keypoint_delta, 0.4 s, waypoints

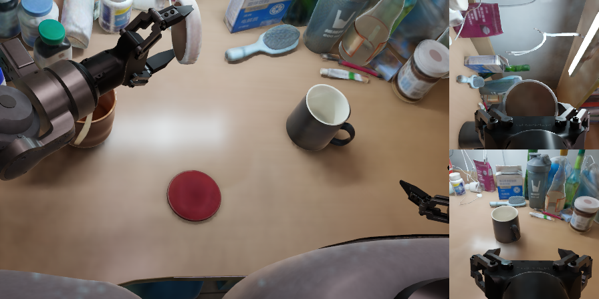R 514 676 356, -30 57 77, 93 1 36, 102. L 86 575 490, 73 4 68, 4 -100 1, 93. Camera 828, 22 86 46, 97 -25 0

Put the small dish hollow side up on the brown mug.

L578511511500510499524482476
